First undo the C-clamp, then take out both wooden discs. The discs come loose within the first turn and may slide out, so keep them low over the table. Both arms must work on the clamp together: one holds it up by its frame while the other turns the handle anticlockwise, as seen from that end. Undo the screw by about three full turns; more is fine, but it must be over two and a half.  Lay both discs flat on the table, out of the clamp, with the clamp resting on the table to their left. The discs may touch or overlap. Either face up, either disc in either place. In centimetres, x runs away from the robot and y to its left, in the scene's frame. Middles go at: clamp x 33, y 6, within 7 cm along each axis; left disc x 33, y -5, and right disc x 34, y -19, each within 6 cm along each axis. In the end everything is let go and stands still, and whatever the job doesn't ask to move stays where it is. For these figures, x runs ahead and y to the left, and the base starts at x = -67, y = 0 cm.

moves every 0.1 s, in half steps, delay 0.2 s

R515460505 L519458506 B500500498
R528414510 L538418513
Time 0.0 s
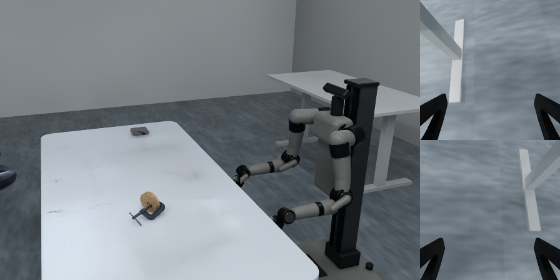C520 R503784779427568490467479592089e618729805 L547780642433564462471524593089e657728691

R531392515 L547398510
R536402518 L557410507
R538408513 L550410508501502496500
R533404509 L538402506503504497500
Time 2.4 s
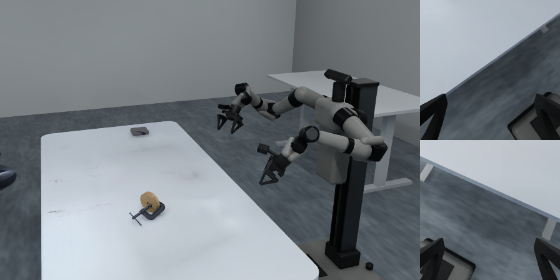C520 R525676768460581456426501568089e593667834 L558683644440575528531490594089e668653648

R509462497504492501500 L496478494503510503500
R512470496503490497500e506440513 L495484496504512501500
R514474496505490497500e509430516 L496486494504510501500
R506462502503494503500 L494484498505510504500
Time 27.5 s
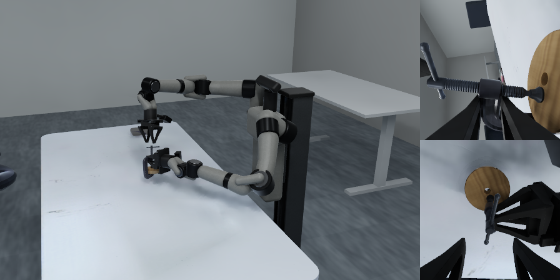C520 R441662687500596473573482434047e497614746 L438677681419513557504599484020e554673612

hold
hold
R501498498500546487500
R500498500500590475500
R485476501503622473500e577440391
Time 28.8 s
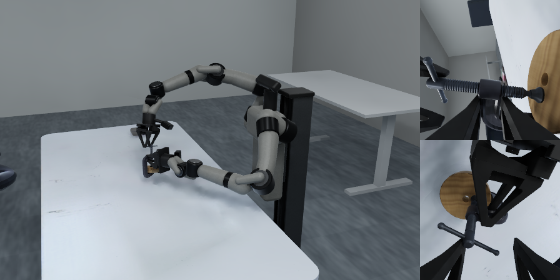C520 R438665682494596471452472417048e513597740 L437676680419512557504599485020e554672612

R530498512501646448500
R525514489501590466500
R508520475499534489500 L498494499
R499520485499518497500 L498494499
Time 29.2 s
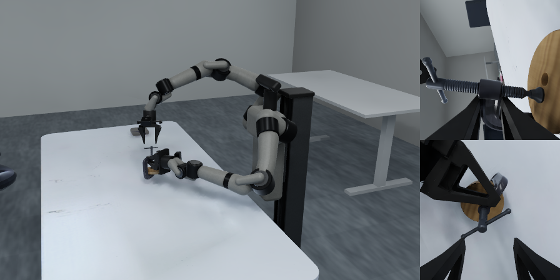C520 R441664688500597474400502507048e518592739 L438678680419513557505599485020e554672613

R497514495499512497500 L498494499
R498500493499544489492 L498494499
R499494491499580478492 L498494499
R502498488500568481478e473532472 L500494500
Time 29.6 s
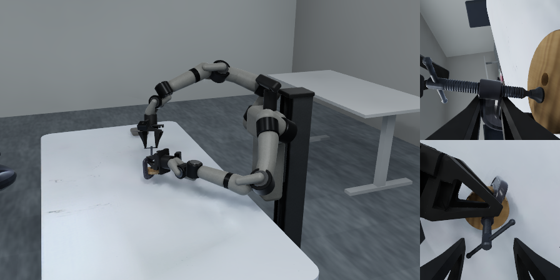C520 R441667686500597474404507526046e516594735 L437678680419513557505599485020e554672613

R503506491501548485482e475532481
R501506498500498500470
R496502501500452513479
R501496498499416521491 L500496500
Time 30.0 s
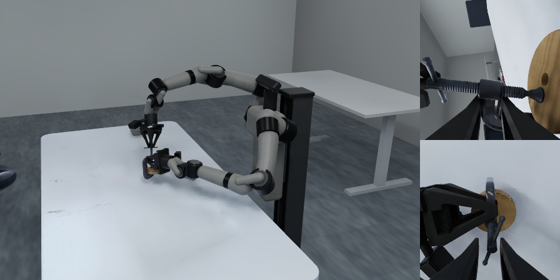C520 R442667685500596474423517562015e512597731 L437678680419513557505599484020e554672613

R500492500499398529491 L501492503
R501492503498394531491e511490569 L503492505
R501492503499394529491e501504566 L503492505
R496492505497396528491 L501496504
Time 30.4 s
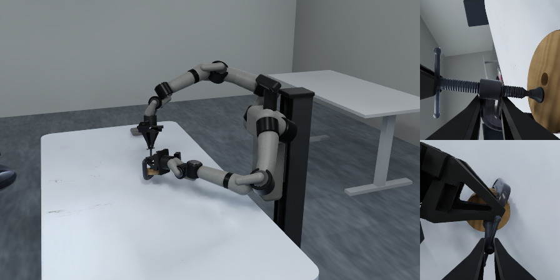C520 R442668684500597474400502505010e514595739 L437678680419514556506599484020e554672612

R497496503497396528491 L503500505
R497498503499394529491 L503500505
R496496501499394529491
R496496501498396531491e461544502
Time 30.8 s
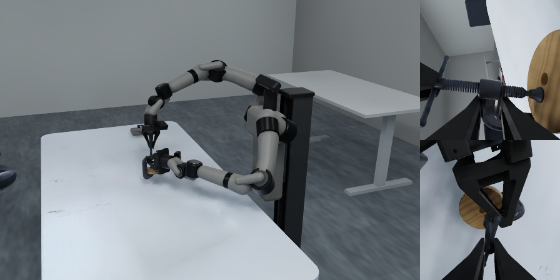C520 R442667685500596474429482432010e513596748 L437678680419513556505599484020e554672612

R494498500496396530491e457548490
R494500500495396528491
R494500500497398528491
R494502498499398527491 L502504501
